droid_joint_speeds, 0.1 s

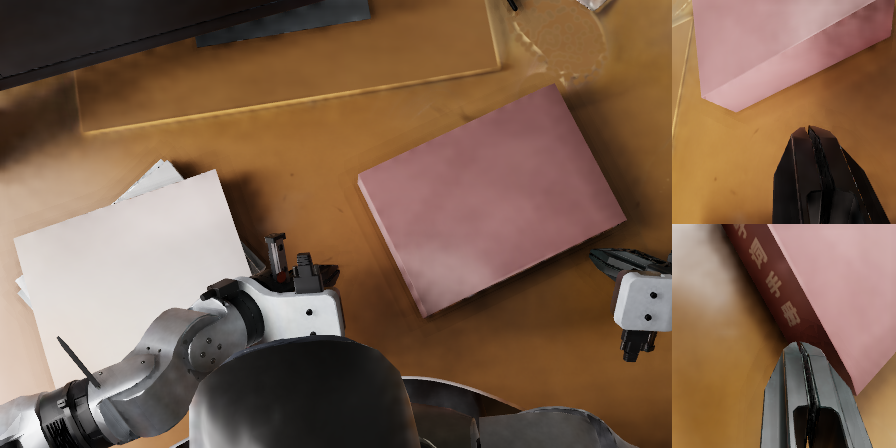R joints 25 -53 -17 24 9 -53 57, 150 -279 39, 52 58 -63, 85 -27 45, 0. L joints -26 47 -59 -47 4 46 -23, 175 -27 51, 30 -72 -63, -91 -1 -42, 0. Camera 77 -14 965, 16 -3 -99, -17 -99 0

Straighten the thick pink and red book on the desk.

[0.21, -0.88, -0.14, -0.65, 0.92, 1.51, 0.35, 1.00, -1.02, -0.61, 0.55, 0.29, -0.78, 1.13, -0.93, 1.00]
